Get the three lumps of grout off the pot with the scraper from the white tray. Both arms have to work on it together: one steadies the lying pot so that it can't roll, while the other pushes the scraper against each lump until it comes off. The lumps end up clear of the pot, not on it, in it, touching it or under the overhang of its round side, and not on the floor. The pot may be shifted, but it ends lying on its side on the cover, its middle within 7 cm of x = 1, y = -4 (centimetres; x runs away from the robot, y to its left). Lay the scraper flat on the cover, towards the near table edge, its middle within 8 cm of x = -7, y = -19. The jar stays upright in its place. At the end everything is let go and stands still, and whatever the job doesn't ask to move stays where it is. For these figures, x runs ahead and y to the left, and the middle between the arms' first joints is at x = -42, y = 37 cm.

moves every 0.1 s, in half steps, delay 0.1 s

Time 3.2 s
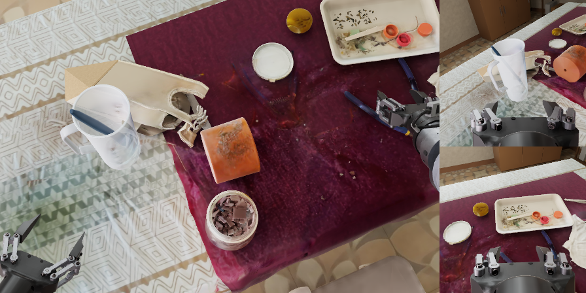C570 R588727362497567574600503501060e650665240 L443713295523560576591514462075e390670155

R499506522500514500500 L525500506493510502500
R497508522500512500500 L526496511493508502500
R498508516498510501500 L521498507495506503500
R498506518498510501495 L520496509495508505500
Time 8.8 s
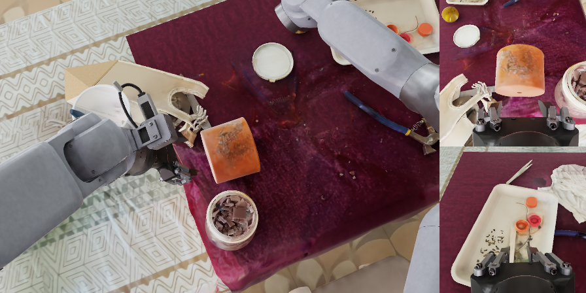C570 R586752411557578527541501409030e593667318 L492737331540588524534510407063e417620253

R501504506 L504506507
R499504506500504502500 L502506507502502500500e490520506
R499506506500506502500e486518505 L504506507e488522507
R498506508e484520504 L504504507500502500500
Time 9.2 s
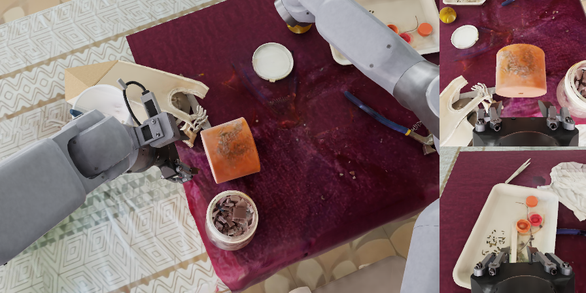C570 R587752412558578525538501408030e590668319 L493738332540588524532511406063e417622254

R497506503498504500500 L502502507
R501502504498504500495 L502504507
R498504508500504500495 L504506507500504500500
R501506506500506502500 L504506507e494518509
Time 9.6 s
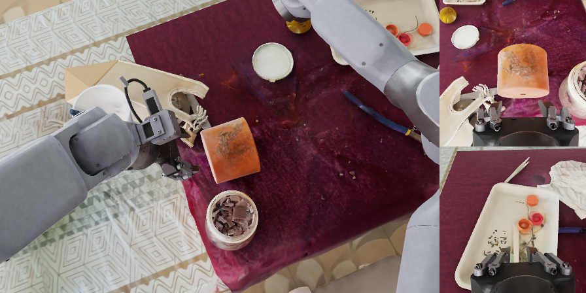C570 R587753414558578523536501407026e587671320 L493739333541588523530511405063e417624255

R499506506 L504506507e492520506
R498504508500504502500 L504504507500502500500
R497504503 L501502504
hold
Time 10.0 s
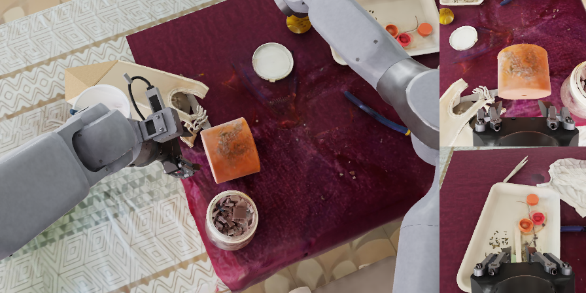C570 R586754415558579521533500406025e585672321 L493740335540589523529512405063e417626256

hold
hold
R506508501 L504512499499500498500
R514514503 L504524499
R512512501 L502520499498500500500
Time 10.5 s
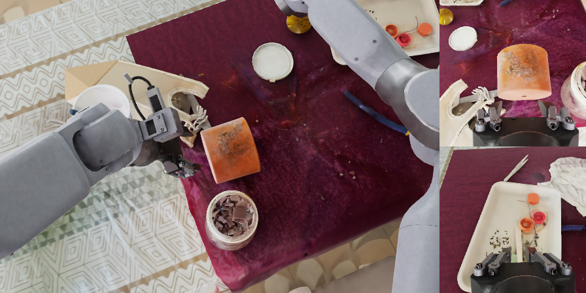C570 R587755415558579521533501406025e584672321 L494742334541588522529511405063e417627257

R510512500 L502520499496500501500
R512514503 L502524500e493528511
R514516503 L500532498496500499500e489536512
R514516503500498500500 L505530497
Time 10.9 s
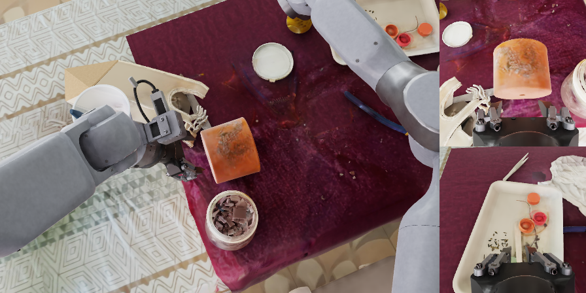C570 R590758416558579521533501406025e585674321 L495747334541589520528508404063e417631260

R508510502e507514498 L502516500499498498500
R510514500 L508516502498500500500
R510520500 L513520505496500499500
R512518501 L514518503
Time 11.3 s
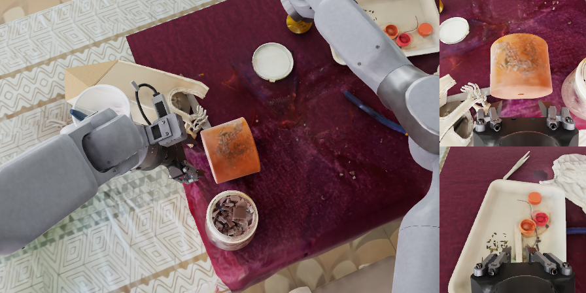C570 R591761416558579521534501406025e585676320 L496751334542589518528506404063e416635261

R506514501 L517508506e498522508
R500512500 L527502509500500498500e498524508
R498510500 L533500510501500494500
R498508500 L530498512504500493500
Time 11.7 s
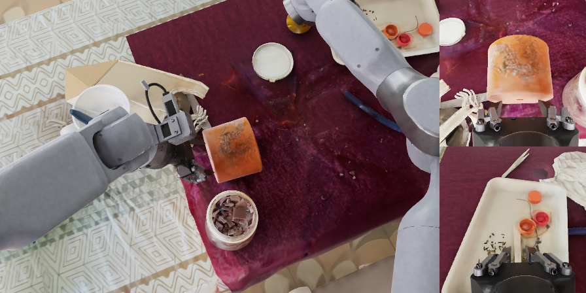C570 R593763416558579521534501406025e585678320 L500753335543588518528506404063e417639264

R496508501 L530498512504500493500
R494508501 L533498510502500492500
R494506499 L521498505
R494508499 L521498507501500496500
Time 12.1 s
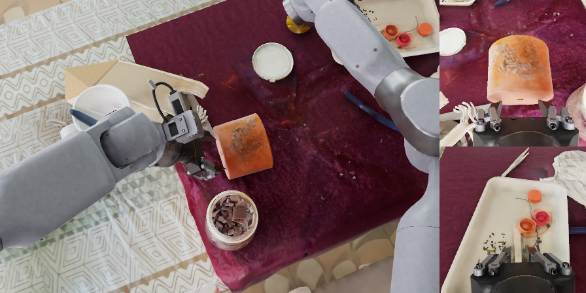C570 R593764416558579521533501406025e584678320 L505753337547586519529506404063e418642265

R494508499 L526498511501500494500e497526505
R494510499 L533498510502500492500e494532507
R492510498 L531498510502500492500
R492510498 L518498509
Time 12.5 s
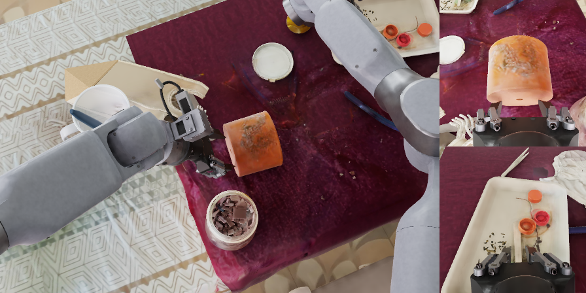C570 R593764416558579521533501406025e584678320 L511753338550584520529506404063e418646267

R492510498500498500475 L520496509501500494500
R492510498500498500475 L527496509502500492500
R493510496498498500485 L531498510504500493500
R493510496498498500490 L533498510501500494500e501530506
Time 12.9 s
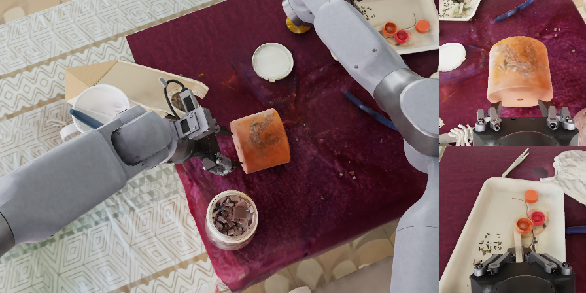C570 R593764416558578522533501406010e584678320 L515752340554582522529506404063e418649268

R493510496498498501490 L523498506e497528503
R493508496498498501490 L523498508501500494500
R495508497 L525498508504500493500
R495508497 L531498510502500492500
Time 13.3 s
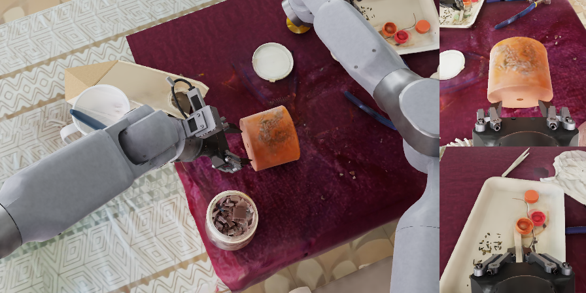C570 R592764417558578522534501406010e584678320 L519753341556579522529506404063e419653269

R493508496 L533498508502500492500
R493508496 L523496508
R495508497 L521498507501500496500e499526504
R495508497 L527498509501500494500e501534504
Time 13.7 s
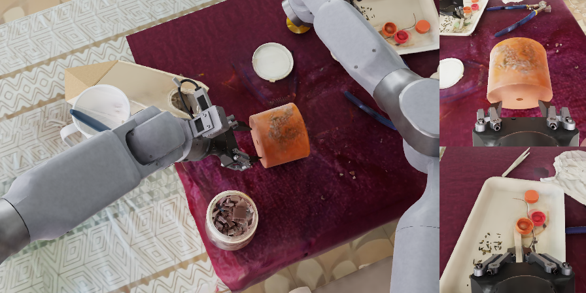C570 R592764417558578522534501406010e584678320 L524752343559577523529507405063e420656270

R493508496 L533498508502500492500
R493508496 L531498510502500492500
R495508497 L521496507
R495508497 L519498507501500496500
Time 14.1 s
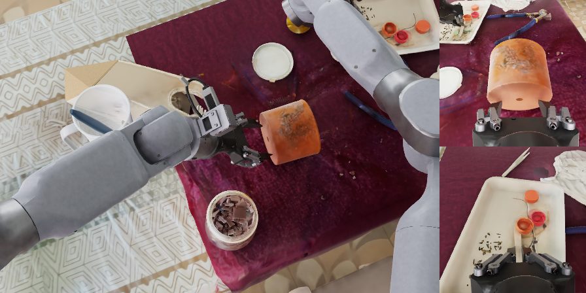C570 R592764417558578522534501406010e584678320 L529753344562574524529506404063e421661271

R493508496 L526496511501500494500e505530503
R493508496 L533498510502500492500e505536503
R495508497 L533498510502500492500
R495508497 L521498507
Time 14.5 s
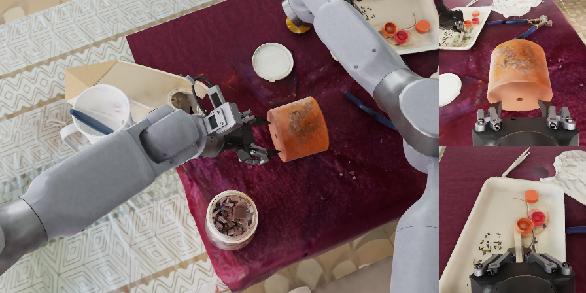C570 R592764417558578522534501406010e584678320 L535753346565572524529506405063e422665272

R495506497 L521496507501500494500
R495504497 L524498510502500492500
R495504497 L531498510502500492500
R494502499 L531498510503500495500
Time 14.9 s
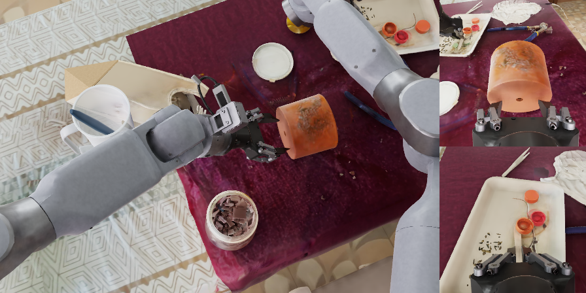C570 R592764417558578522534501406010e584678320 L539752347568569525529506405063e424668273

R494502499 L521498507
R494500499 L521498507501500494500
R496496501 L526498511502500492500e511522505
R496494501 L531498510501500494500
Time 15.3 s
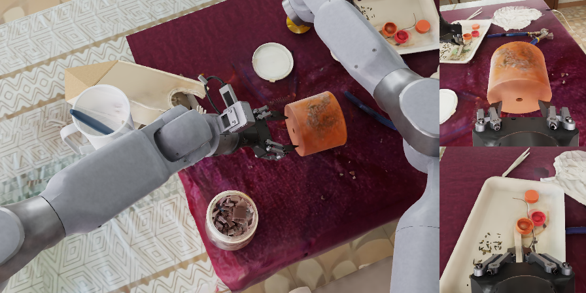C570 R592764416558579521534500406010e584678320 L544752349571566526529507405063e427671274

R498492501 L531498510501500494500
R498492501 L521496507
R498484501 L519498507501500494500
R500476502 L522498510501500494500
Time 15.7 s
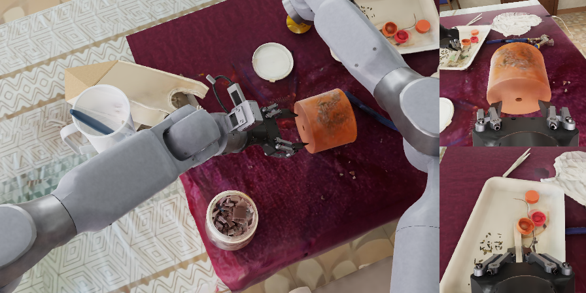C570 R592763416558579521534500406010e584677320 L548752350573563527529506405063e429673275

R501474504 L521498507
R501476502 L504492501
R500476500 L488486497
R501482502 L488482499
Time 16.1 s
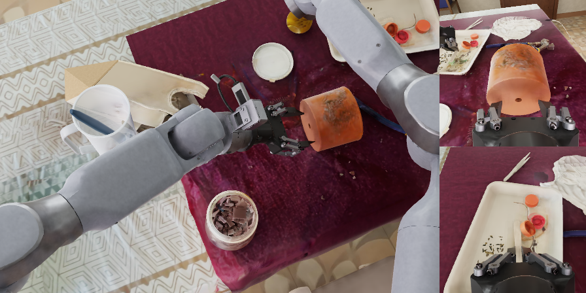C570 R592758417557579521534500406010e585676320 L550751350574562527529506404063e430674276

R501492502 L492482500
L498482500
R502498500 L496484499
L496486501
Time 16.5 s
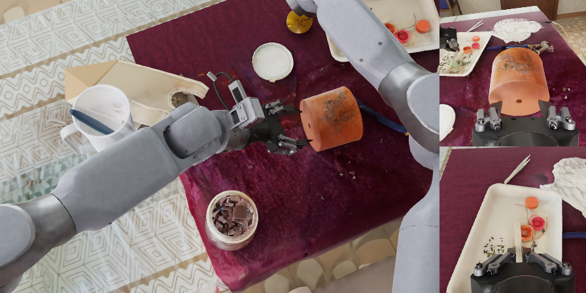C570 R592757417557579521534501406010e585675320 L549748350574562527529506405063e429672275

R502498500 L496488501
L498488500
L498488500
L498488501
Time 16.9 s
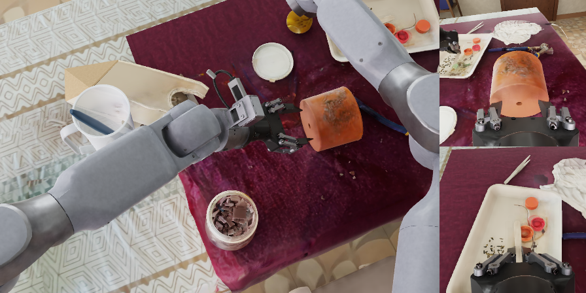C570 R592757417558579521534500406010e585675320 L549746350574562527529506405063e428671275

L496488501
L496488501
L496490499
L496490499
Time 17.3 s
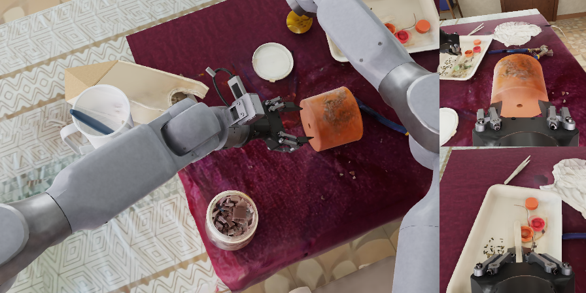C570 R592757417558579521534500406010e585675320 L549744350574562527529506405063e428670275

L498488501
L498488501
L498488501
L498492500
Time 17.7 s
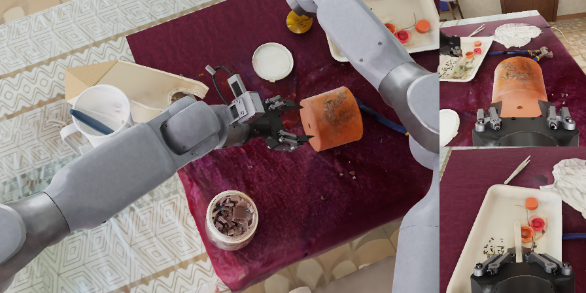C570 R592757417558579521534500406010e585675320 L549743350574562527529506405063e428669275

L498496501
hold
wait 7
R500496498500496500490 L498498500
R499494496500490500490 L498496500
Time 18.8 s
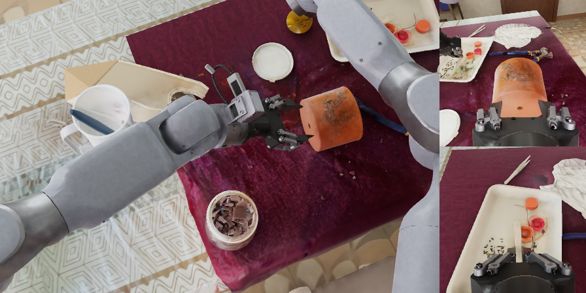C570 R592757417558579522535500406010e587674320 L548742350574562527529506405063e427669275

R497490489498480501490
R492486484495472503490 L503498497
R488482481495468503490 L503496497
R486480480495466503490 L503494497
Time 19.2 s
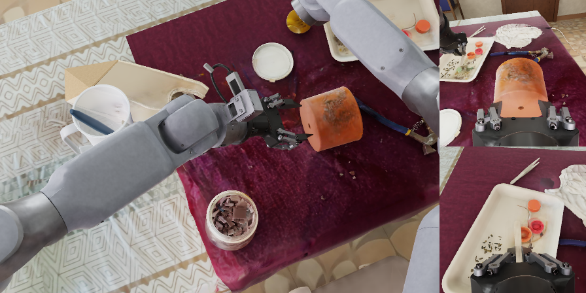C570 R591754414552580529551498414010e597671316 L548741350574562527529506405063e427668274

R489488487496476501490 L502494499
R489488487498476501490 L500494500
R488486483495470503490 L500492500
R496486484495478503490 L500494498499500498500
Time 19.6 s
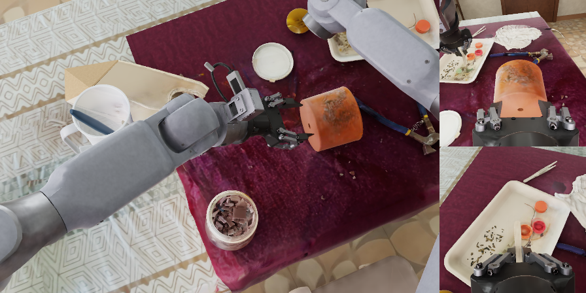C570 R590751411545582536567496426011e607668312 L548740350574562527529506405063e427668274

R491486485497478503490 L500492498498500500507
R488484483497470503490 L500492498498500500507
R496486484498478501490 L502492499500502500505
R492486484496478501490 L502492499500502500507
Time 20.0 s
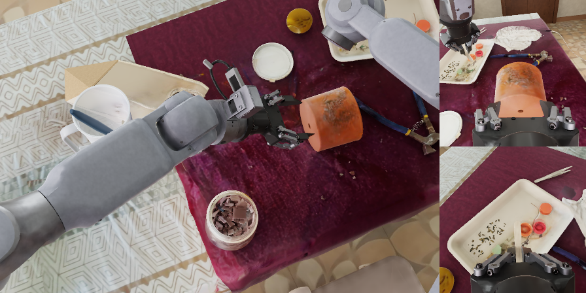C570 R589748408537583541578496438011e615666306 L548738350574562526529505404069e427667274

R486486480495472503490 L502488500498500500506
R494486482497478503490 L503490503
R492486482495478503490 L505490503500500500506
R488484481495474503490 L506492501498500500506
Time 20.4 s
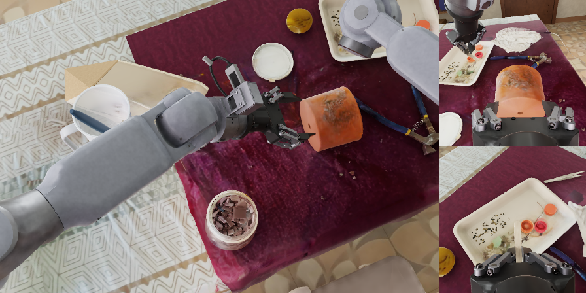C570 R586745404528585544588495454011e622664301 L548737351574562526530504405076e427666274

R494484482498476501490 L508490500e503506503
R491486479498476501490 L508494502500500502506
R489484479495476503490 L510496502
R491484479495478503490 L512496503498502500500
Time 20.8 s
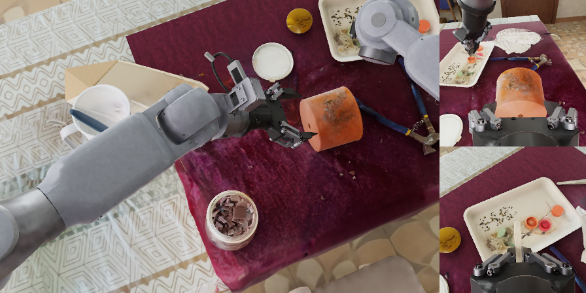C570 R585743399519587545595495470011e627663296 L549735351574562525530503405084e428666275

R491482479495478503490 L509496504
R489482477495478503490 L507498504
R489482479497478503490 L508498502
R491488485498484501490 L508498502
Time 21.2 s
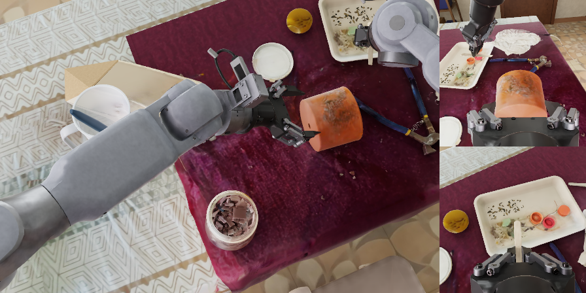C570 R583740395510589544599495487011e631662291 L550735351574562524529502404084e429666275

R492488484498486501490 L506500501500500500505
R488486481497482503490e513482482 L506500501498500500505
R491482477497482503490e507438481 L508500500
R495486478496484501490 L508500500
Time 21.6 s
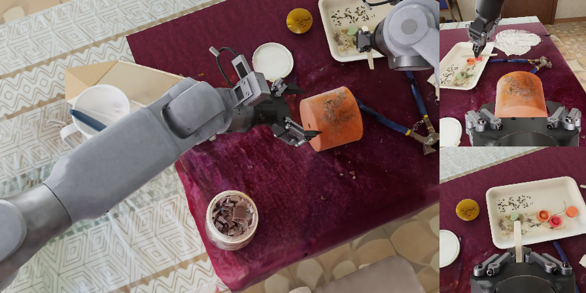C570 R581737391504590543600497498011e632657288 L551734352574562524529501404089e430666276

R496486476494484499490 L506502499
R498486473494484499490 L504502501
R498488473496484499490 L504502501
R500490473496486499490 L504502499
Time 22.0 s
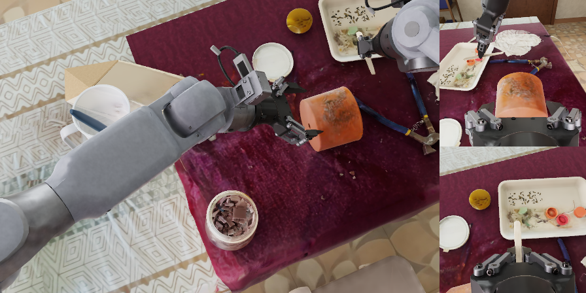C570 R579735386498591540599498511011e630640285 L551734352574562524529501404089e430666276

R497492477496488499490e476432490 L507502498
R497490479496490499490e475438492 L505502497
R498492475496490499491 L504502499
R494492474496490499491 L504502499
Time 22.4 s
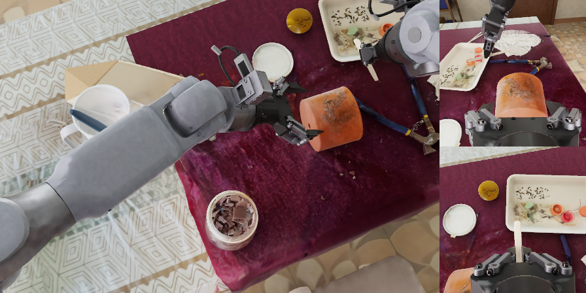C570 R578733381495593538598498519010e625627283 L552734352574562524529501404089e430666276

R491492471496490501491e473448491 L504502499
R490490473496490501491e467444490 L505502497
R496492474494490499491 L504500499
R497496479496492499491 L504500499
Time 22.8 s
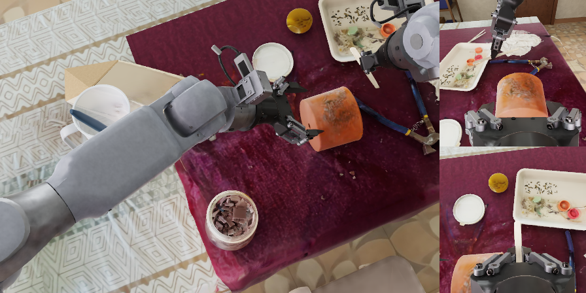C570 R576731375491594534596499527010e621619281 L552734352574562524529501404089e430666276

R493494480498494500491e473464493 L504502499
R490496473496496499491e463452493 L505502497
R493494471494496499491 L505502497
R491496471496496499491 L503502497
